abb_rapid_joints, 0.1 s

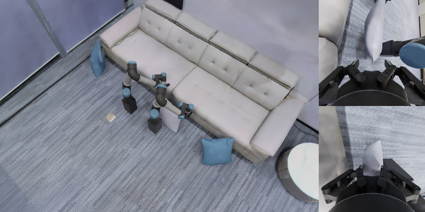R joints -240 -81 126 -115 -92 27, 283 -493 343, -20 28 -94, -98 -8 18, 46. L joints -224 -73 114 -124 -129 35, 343 -111 410, -50 -38 -78, -81 -10 57, 85. Camera -813 -1030 2933, 35 30 -89, 64 -76 0
T_ROB_R: MoveAbsJ [-240.3,-81.1,126.1,-114.9,-92.2,26.8], vmax, fine, tool0;
T_ROB_R: g_MoveTo 46.2;
T_ROB_L: MoveAbsJ [-224.2,-72.5,113.8,-124.2,-128.6,35.3], vmax, fine, tool0;
T_ROB_L: g_MoveTo 84.9;

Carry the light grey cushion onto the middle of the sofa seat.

T_ROB_R: g_MoveTo 6.4;
T_ROB_L: MoveAbsJ [-225.5,-71.5,115.1,-127.6,-128.8,33.6], vmax, fine, tool0;
